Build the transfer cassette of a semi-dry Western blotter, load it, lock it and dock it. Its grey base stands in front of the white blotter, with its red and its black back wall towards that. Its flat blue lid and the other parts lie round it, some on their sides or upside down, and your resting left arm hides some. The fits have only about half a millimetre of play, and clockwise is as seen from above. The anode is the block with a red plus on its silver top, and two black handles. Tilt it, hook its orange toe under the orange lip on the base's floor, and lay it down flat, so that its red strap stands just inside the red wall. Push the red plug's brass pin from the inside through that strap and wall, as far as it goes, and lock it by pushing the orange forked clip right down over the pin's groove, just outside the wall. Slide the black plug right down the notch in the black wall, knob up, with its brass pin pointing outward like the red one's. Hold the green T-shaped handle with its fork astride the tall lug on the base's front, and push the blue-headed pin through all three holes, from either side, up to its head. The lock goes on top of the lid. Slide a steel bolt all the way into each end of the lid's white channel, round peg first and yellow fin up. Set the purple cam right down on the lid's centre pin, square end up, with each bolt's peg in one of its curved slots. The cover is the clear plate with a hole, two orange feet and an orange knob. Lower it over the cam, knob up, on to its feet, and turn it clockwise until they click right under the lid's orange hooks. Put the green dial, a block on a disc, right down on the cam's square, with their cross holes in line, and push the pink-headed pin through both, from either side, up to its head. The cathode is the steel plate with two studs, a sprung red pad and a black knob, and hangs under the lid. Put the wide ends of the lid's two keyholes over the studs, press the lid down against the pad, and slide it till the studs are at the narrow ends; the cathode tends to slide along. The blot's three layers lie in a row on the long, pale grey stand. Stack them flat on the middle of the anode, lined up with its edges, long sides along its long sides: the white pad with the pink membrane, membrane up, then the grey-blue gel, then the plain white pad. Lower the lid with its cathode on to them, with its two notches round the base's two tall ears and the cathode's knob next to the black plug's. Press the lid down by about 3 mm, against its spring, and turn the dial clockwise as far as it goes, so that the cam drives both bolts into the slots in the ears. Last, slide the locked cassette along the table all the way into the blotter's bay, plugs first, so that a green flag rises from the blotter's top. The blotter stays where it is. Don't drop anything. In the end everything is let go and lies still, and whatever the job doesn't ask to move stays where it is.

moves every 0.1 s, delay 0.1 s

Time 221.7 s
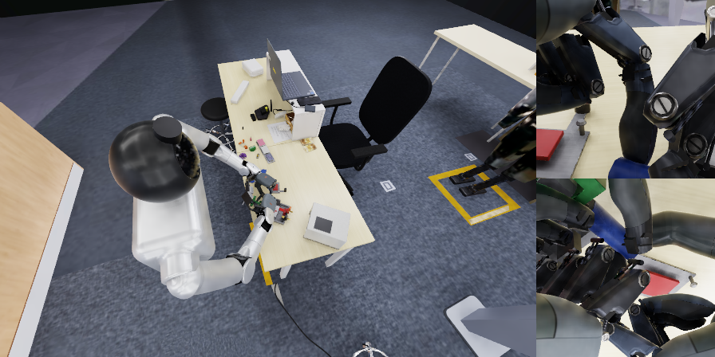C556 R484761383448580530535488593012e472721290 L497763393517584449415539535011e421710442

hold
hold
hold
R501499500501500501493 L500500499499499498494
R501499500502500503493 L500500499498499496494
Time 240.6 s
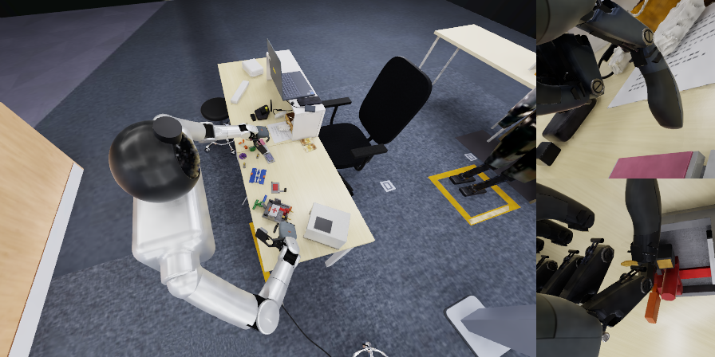C556 R508755333466594501505500600032e493706252 L490764498489597523409499459063e415703458

L501503500
L501503500
L501502501
L501502501
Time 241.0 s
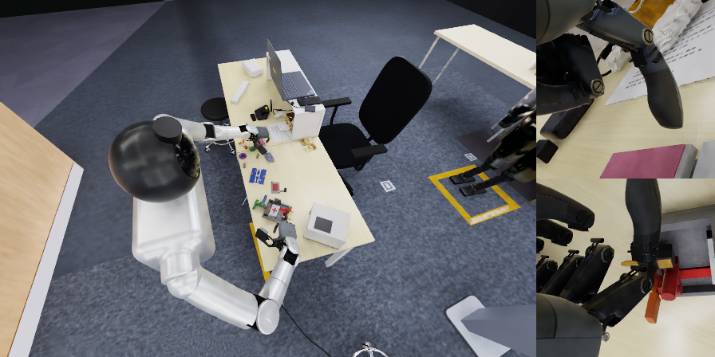C556 R508755333466594501505500600032e493706252 L490766498489597523409499459063e416703458

L501503500
L501503500
L501503500
L501501500
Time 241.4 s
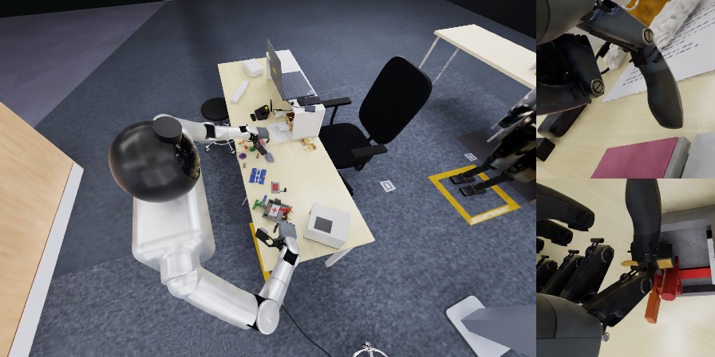C556 R508755333466594501505500600032e493706252 L490767498489597523409499459063e416703458

hold
hold
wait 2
L501500500500500499460
L501500500500500499460
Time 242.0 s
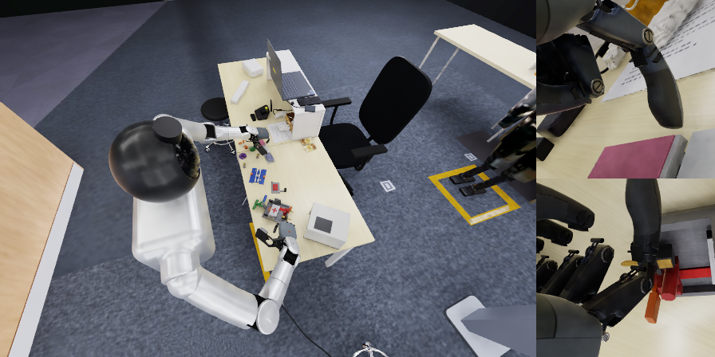C556 R508755333466594501505500600032e493706252 L490767498489597524409500459054e417703458

L500500500500500500460
L500500500500500500466
L500500500500500500466
L500500500500500500466
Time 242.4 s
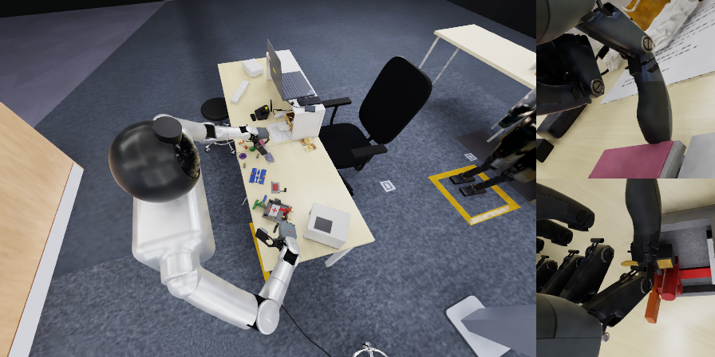C556 R508755333466594501505500600032e493706252 L490767498489597524409500459040e416703458

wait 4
L500488498
L501475495500501500490
L500480493500502500490
L499491490
L499496488500502500490
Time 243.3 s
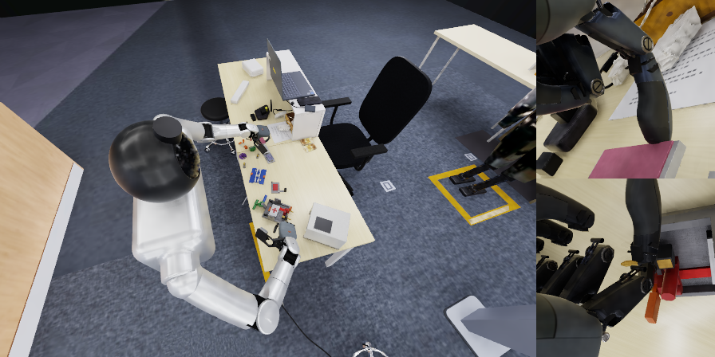C556 R508755333466594501505500600032e493706252 L491760495489597524408499461040e412703459

L500496488
L500496489500502500490
L500496488
L500495488500502500490
